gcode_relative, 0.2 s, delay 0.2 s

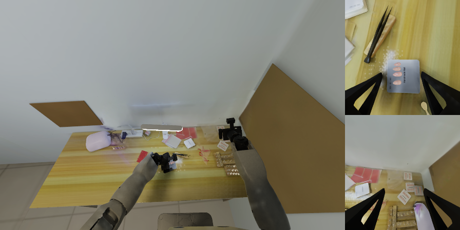R 609 -288 276, 82 -8 -57, 2 -99 16, 89. L 477 105 14, 12 -48 -87, -98 -19 -3, 89. Base. Camera 161 61 978, 64 2 -77, -1 -100 -4

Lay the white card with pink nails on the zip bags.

T2 G91 G1 X1.6 Y0.8 Z-0.6 A0.1 B-0.4 C0.3 S59.3
